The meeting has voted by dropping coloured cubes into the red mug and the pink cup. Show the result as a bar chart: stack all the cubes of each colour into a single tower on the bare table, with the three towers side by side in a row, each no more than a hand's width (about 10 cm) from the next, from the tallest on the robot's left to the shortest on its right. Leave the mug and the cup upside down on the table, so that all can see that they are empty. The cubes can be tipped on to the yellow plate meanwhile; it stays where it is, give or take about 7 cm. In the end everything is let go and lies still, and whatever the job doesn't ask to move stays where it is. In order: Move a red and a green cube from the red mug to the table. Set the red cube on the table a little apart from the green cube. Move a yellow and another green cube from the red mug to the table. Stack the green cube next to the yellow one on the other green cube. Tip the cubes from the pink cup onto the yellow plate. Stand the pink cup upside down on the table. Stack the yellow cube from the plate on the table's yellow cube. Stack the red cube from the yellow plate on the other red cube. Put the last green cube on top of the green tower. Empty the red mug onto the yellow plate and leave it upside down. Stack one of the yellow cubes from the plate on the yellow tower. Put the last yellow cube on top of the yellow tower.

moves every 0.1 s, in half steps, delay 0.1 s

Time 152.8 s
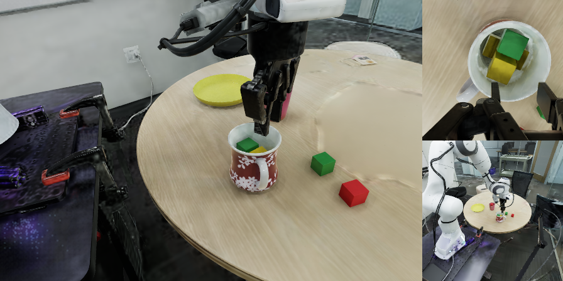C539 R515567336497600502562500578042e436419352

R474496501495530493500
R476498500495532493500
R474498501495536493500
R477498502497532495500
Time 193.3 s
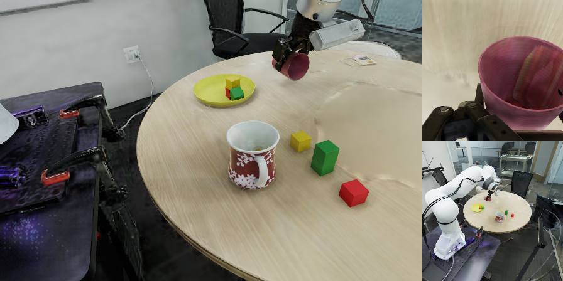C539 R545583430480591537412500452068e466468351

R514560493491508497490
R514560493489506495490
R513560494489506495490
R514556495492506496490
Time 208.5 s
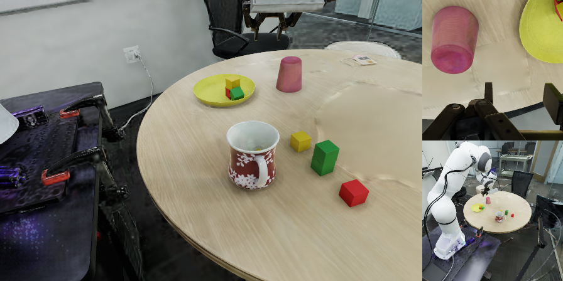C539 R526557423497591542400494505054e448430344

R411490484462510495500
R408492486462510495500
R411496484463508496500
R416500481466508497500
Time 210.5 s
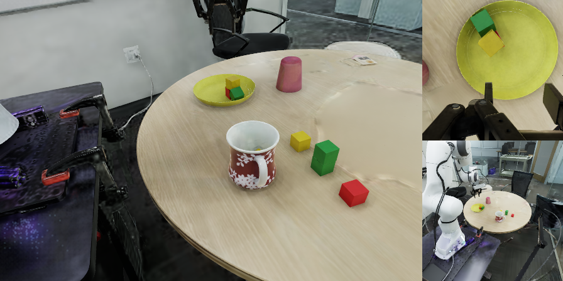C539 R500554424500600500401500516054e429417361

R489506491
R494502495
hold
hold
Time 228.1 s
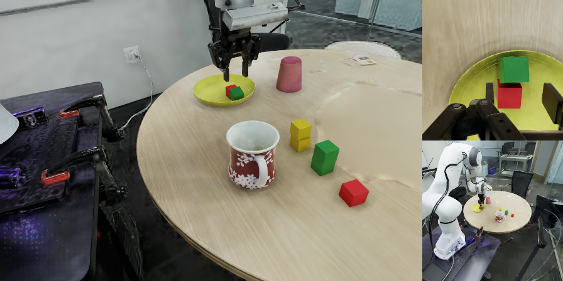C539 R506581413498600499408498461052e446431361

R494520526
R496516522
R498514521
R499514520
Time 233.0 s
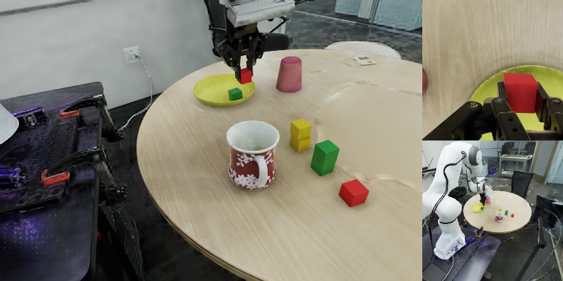C539 R513577406504600499407503463030e445430358

R512478419501498509490
R513476420501498509490
R516476421501498509490
R514476422501498509490
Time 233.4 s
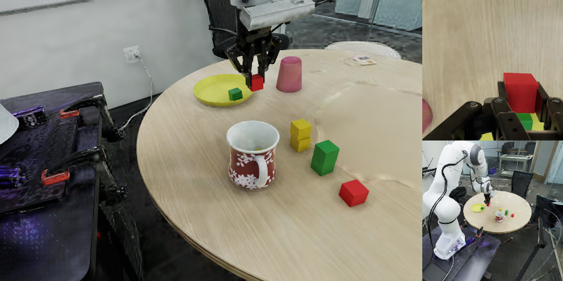C539 R519576393504600499407503464030e446428351

R516476421503498508490
R517478423503498508490
R518478424503498508490
R520480423504498509490
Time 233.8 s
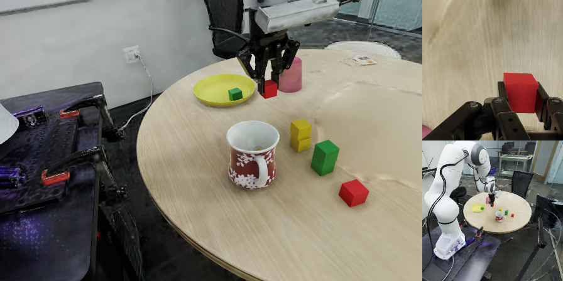C539 R524574379504600499406503465030e446427345

R523480425504498509490
R526482428504498509490
R530484428503498508490
R531486429503496508490
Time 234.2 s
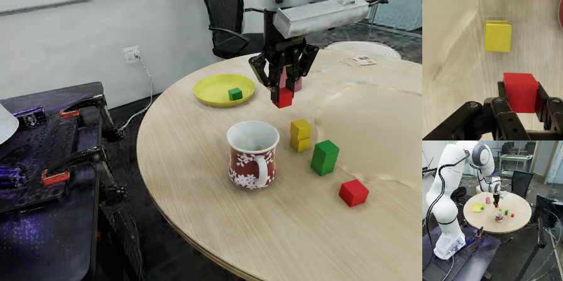C539 R529572365503600498406503466030e446427340

R532490431504496509490
R536496429506498508490
R539502429506498508490
R541506430506498508490
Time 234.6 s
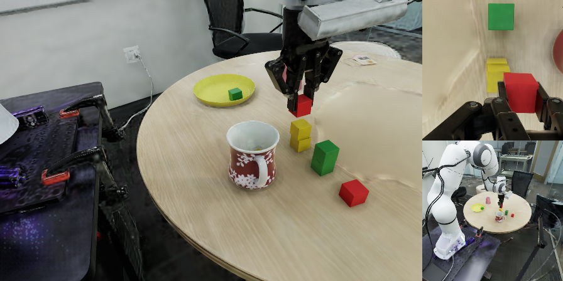C539 R535570352503600497406502466030e447427335

R544512430506498508490
R547516431507498507490
R549520430507498507490
R537518455507498507490
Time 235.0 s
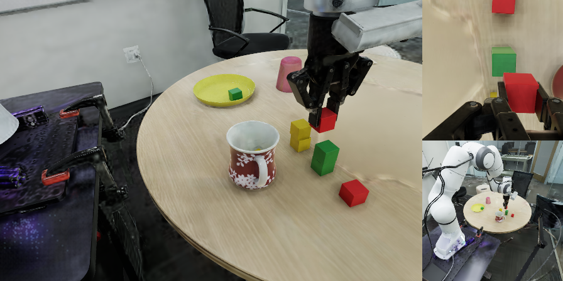C539 R541570339503600497406502467030e449430330

R535524456507498507490
R536528458507498507490
R537530455507498507490
R534530457507498507490
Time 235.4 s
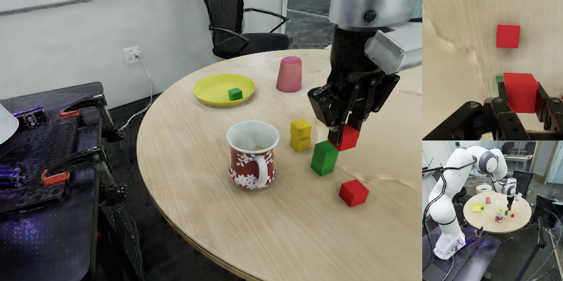C539 R547573329503600497405502468030e452435326

R526534467507498507490
R515536480507498507490
R510536490507498507490
R507532495507498507490
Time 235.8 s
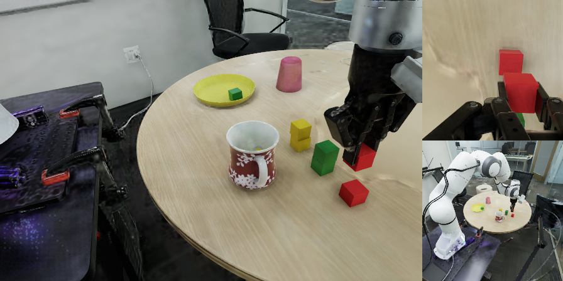C539 R550577323502600497405501468030e454439323

R506526498508496504490
R505522497508496504490
R505520497508498504490
R507520495508498504490
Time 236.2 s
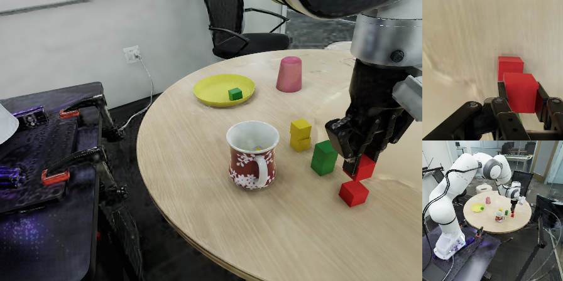C539 R550580322501600497405500468030e456442322

R506520498507498503490
R507516503507498503490
R506512505507496503490
R507508507507496503490
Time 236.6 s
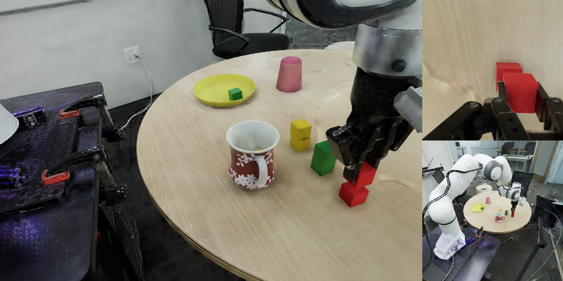C539 R550582320501600497405500469030e456444322

R506506508507496503490
R506506508507496503490
R505506507507496503490
R503506508507498503490
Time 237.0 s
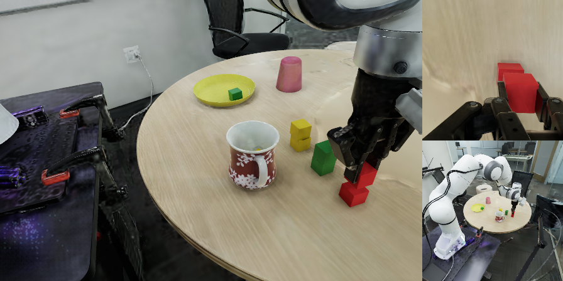C539 R550582320501600497405500468030e456444322

R502504506
R498502504
hold
R498496504
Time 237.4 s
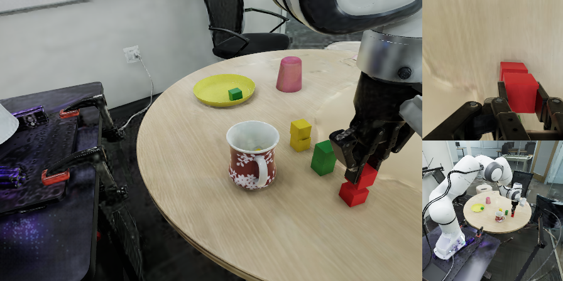C539 R551583321500600500405500467030e457445322

R498496504
hold
hold
hold
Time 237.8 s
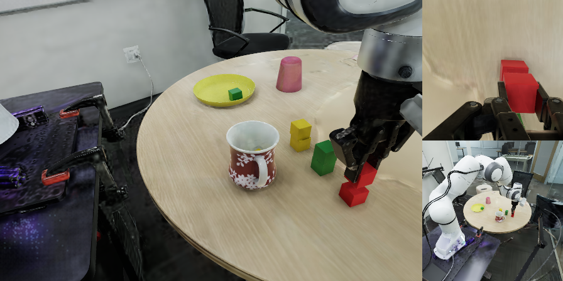C539 R551583321500600500406500467030e457445321

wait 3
R503512498
R508526497
R508526497
R509524496
R509516496
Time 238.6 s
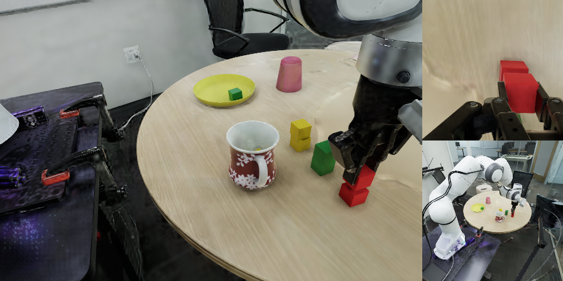C539 R550585321499600501405499468030e458446321

R511510495
R511506495499500498528
R509504496499500498528
R507506495499500498528
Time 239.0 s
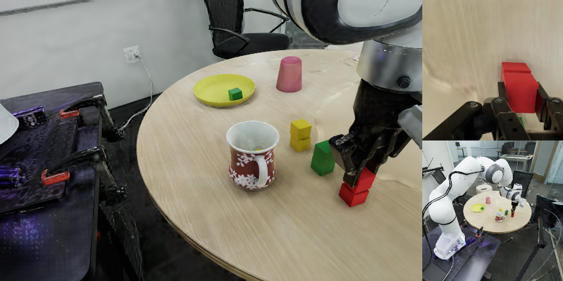C539 R551586321499600501405500468033e458447321

R503506498499500498521
R502504496497500500512
R502502496
hold
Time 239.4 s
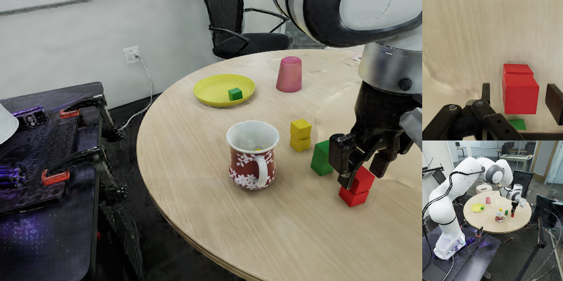C539 R552586321499600501405500468058e458448321

hold
hold
hold
hold
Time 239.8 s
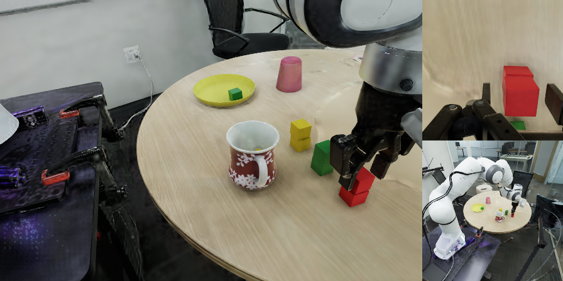C539 R552586321500600500405500468057e459448321

hold
hold
R490480500
R480462502
R480432502
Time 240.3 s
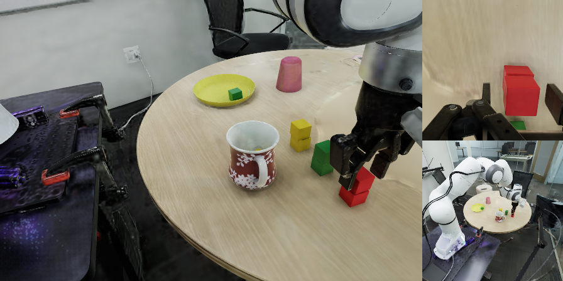C539 R552586321500600500405500467057e458447322

R478404503
R465418527501498502500
R449444553
R433472578503498505495
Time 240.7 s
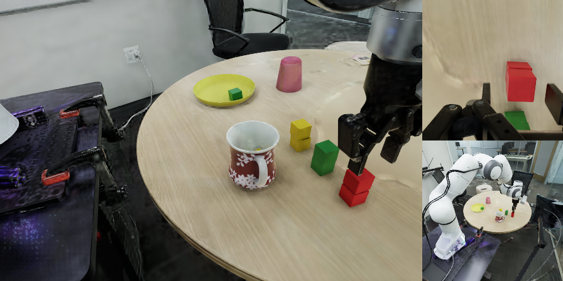C539 R553577321502600499406502466057e456442323

R425490591502500506495
R427496592
R434494590
R437492588500500500500
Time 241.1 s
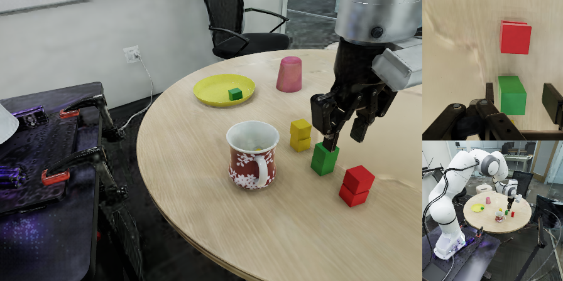C539 R546576334500600500406500465052e454438327

R438490582
R438490582
R436490583
R438490582
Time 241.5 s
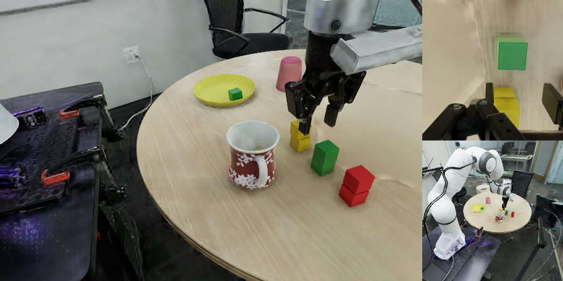C539 R539577347499600500407499464052e452435332

R439492584
R439492584502500499500
R441492580
R441492580
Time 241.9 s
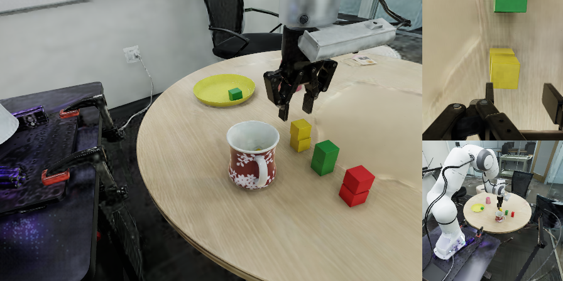C539 R533578361499600500407499464052e451433338

R441492580
R441492580
R441492580
R441494580499500498500
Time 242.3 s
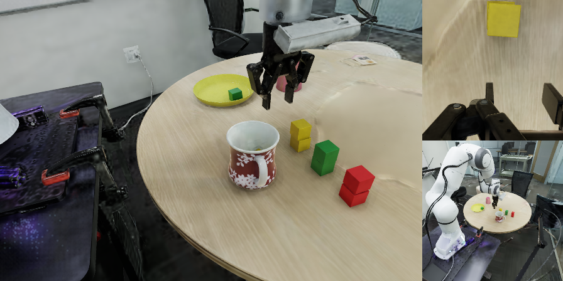C539 R527579374499600500407499463052e450432343

R443494579
R443496579
R444496578
R448496575
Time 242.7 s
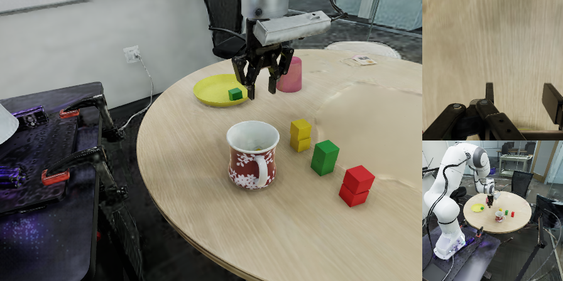C539 R520580387499600500407499462052e449431349

R448498575
R451502573499500498500
R454504566
R464504550
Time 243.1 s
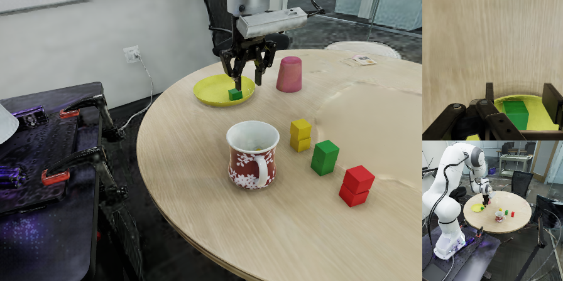C539 R513580402499600500408499461052e447431355

R470510538
R478514528
R480516524
R483516521502500499500
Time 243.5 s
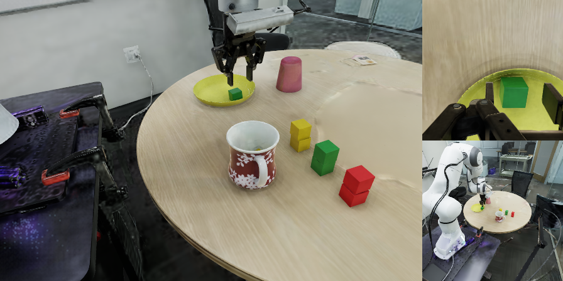C539 R509581407499600499408499461052e447431359

R488514521
R490512517
R493510517
R493510517
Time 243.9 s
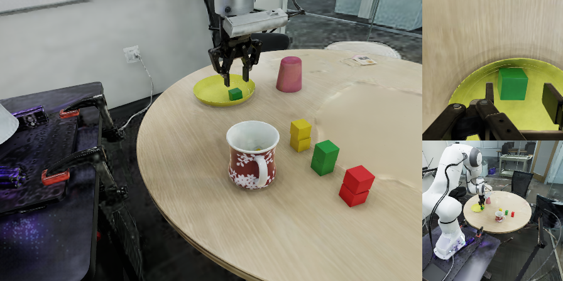C539 R507583410499600500408499460052e447432360

R494510519
R494508516
R497508509
R499506506
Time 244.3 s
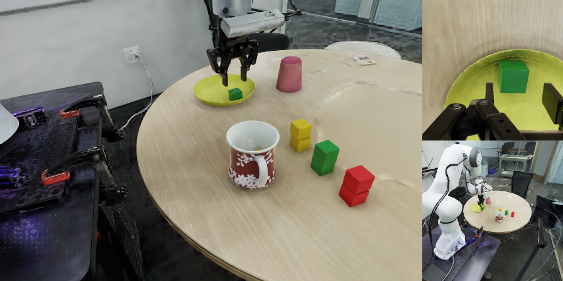C539 R506584413499600500408499460052e447433362

R501504502
hold
hold
hold
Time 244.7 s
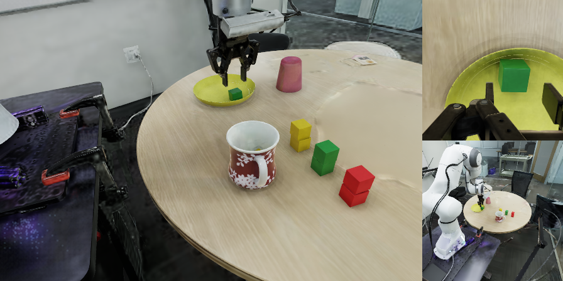C539 R506584413499600500408499460052e447433362

hold
hold
hold
hold
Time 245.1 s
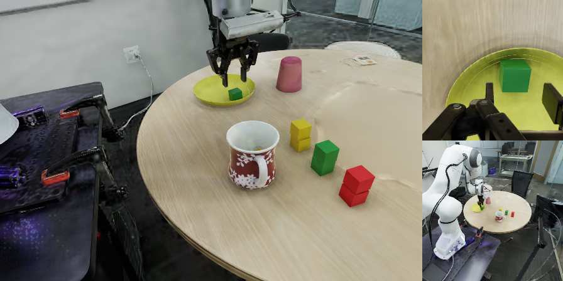C539 R506584413500600500408500461052e447434362

hold
R500512500
R504526502
R505540504
R508550504
R505548504
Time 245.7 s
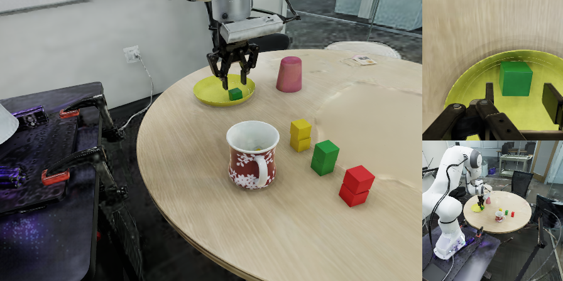C539 R506587413500600500408500461052e448435363

R501544502
R501528502
R503514500
R504504502
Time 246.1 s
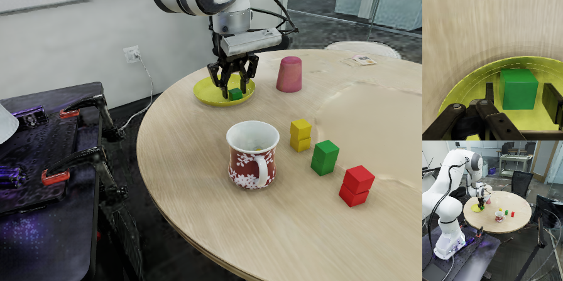C539 R506593413499600500408500461052e451439364

R506498501
R504498502499500498460
R503498500499500498460
R501498502500500500460
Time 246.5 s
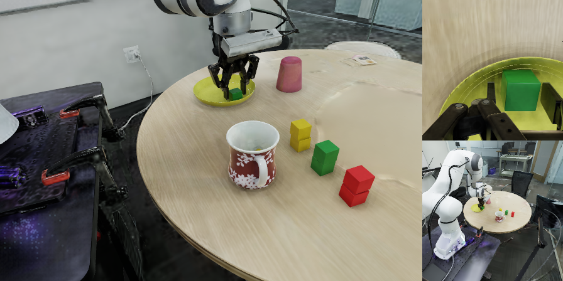C539 R506594413500600500408500461045e451440365

R500498500500500500460
R500500500500500500469
R500500500500500500470
R500500500500500500470
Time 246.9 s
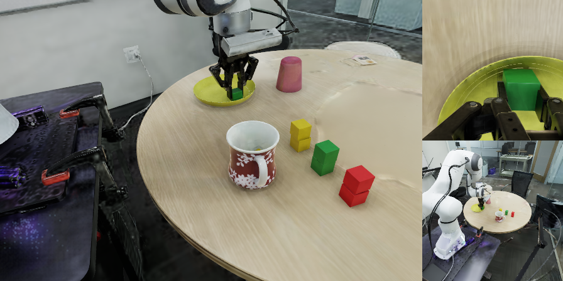C539 R507594413500600500408500461030e451439365

R500500500500500500470
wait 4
R495472496
R491442494
R501414473
R505392451500502503490
R510404423
R514426405497502507490
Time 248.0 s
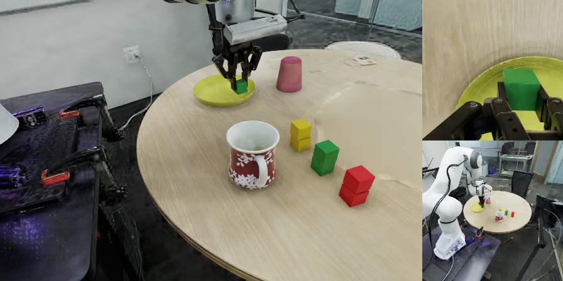C539 R511583410503600500407503462030e448434361

R514448400499500508490
R511466404501500509490
R510474410501498509490
R511476414501498509490
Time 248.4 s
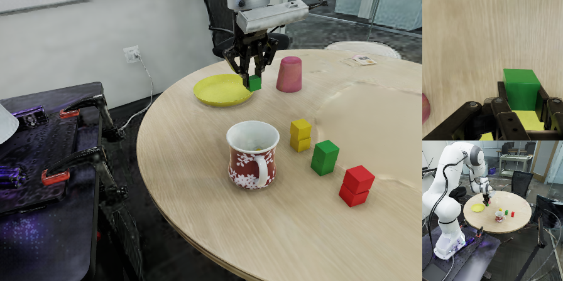C539 R518578397504600499407503464030e447430354

R512476416501498509490
R513474418501498509490
R516474418501498509490
R520476420501498509490
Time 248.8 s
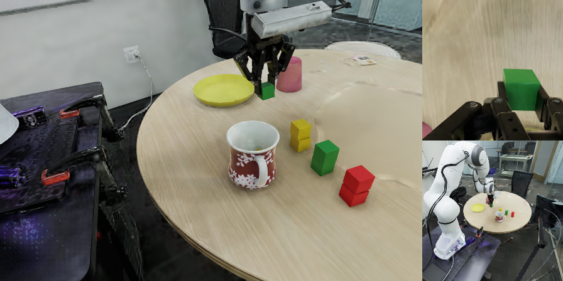C539 R524576381504600499406503465030e447429347

R524478420503498508490
R528480422503498508490
R528482422503498508490
R530484423504498509490
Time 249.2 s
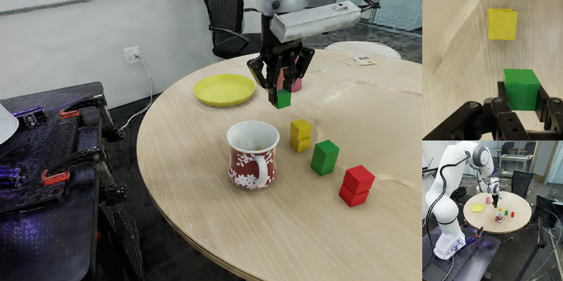C539 R529575369504600498406503466030e448429342

R532488424504498509490
R520492452506498508490
R524500454506498508490
R526504453506498508490
